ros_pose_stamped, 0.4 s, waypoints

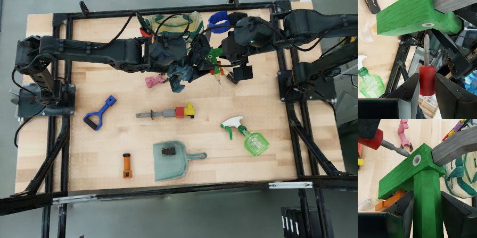R 49 -144 246, 25 58 -78, 93 7 35, 25. L -14 -94 271, 5 -87 -49, 33 -45 83, 14. Camera -319 11 986, 22 -1 -98, -6 -100 -1
right_pose: {position: {x: 0.0492, y: -0.1442, z: 0.2457}, orientation: {x: -0.603, y: -0.726, z: -0.319, w: 0.095}}
right_gripper: {position: 0.0250}
left_pose: {position: {x: -0.0145, y: -0.0945, z: 0.2711}, orientation: {x: 0.849, y: 0.156, z: -0.065, w: 0.501}}
left_gripper: {position: 0.0142}

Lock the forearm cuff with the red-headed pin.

right_pose: {position: {x: 0.0492, y: -0.1443, z: 0.2455}, orientation: {x: -0.602, y: -0.726, z: -0.318, w: 0.094}}
right_gripper: {position: 0.0000}
left_pose: {position: {x: -0.0042, y: -0.0932, z: 0.2657}, orientation: {x: 0.846, y: 0.139, z: -0.085, w: 0.508}}
left_gripper: {position: 0.0000}
